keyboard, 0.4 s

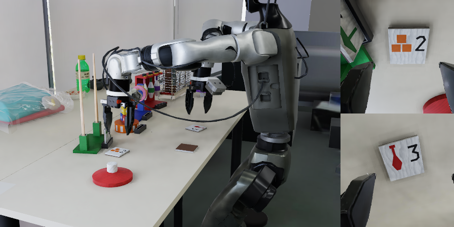R 85 336 1215, -10 99 -8, -78 -12 -61, 66. L -139 338 1031, -6 99 -9, 89 1 -46, 57. Camera 400, 0 27 96, 100 0 0

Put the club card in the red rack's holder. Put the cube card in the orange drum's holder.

R> d7 f2 s1 i5 q7 l1 L> d1 s2
